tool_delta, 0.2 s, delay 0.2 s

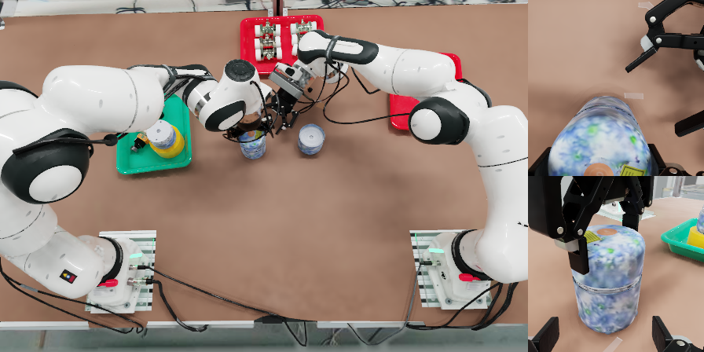R -24 995 500, -59 40 -70, -77 0 64, 89. L -70 958 447, 0 100 0, 98 0 21, 88. Camera 1051, -3 95 31, 100 3 0

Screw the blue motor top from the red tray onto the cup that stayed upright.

R500500520 L499500505500500500461
